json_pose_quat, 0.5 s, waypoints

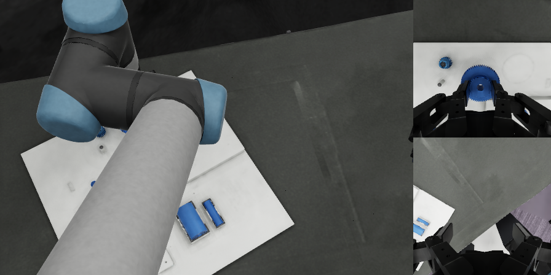R 325 -254 320, 1 -2 -100, -66 -75 0, 85. L 624 116 74, 0 1 -100, 28 -96 -1, 31. Camera 239 64 777, 39 -10 -91, -24 -97 0
{"right": {"position": [0.325, -0.254, 0.320], "rotation": [0.006, 0.935, -0.356, 0.008], "gripper": 0.085}, "left": {"position": [0.624, 0.116, 0.074], "rotation": [0.003, -0.990, -0.143, 0.002], "gripper": 0.031}}

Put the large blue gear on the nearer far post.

{"right": {"position": [0.325, -0.254, 0.319]}, "left": {"position": [0.590, 0.185, 0.062], "rotation": [0.001, -0.990, -0.143, -0.001], "gripper": 0.000}}
